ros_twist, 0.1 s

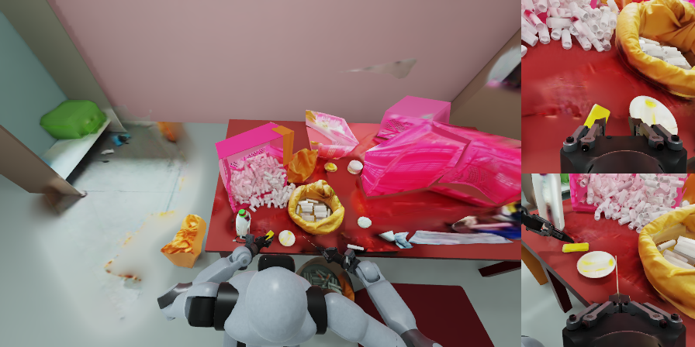R 329 -291 112, 58 57 -58, 70 -71 0, 1. L 408 -33 51, 60 -54 -59, -37 -84 40, 33. Camera -79 45 1294, 62 0 -78, 2 -100 2

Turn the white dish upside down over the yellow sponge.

right_twist: {linear: {x: 0.000, y: 0.000, z: 0.000}, angular: {x: 0.00, y: 0.00, z: 0.00}}
right_gripper: {position: 0.000}
left_twist: {linear: {x: -0.035, y: -0.031, z: 0.022}, angular: {x: -0.48, y: 0.45, z: 0.43}}
left_gripper: {position: 0.021}
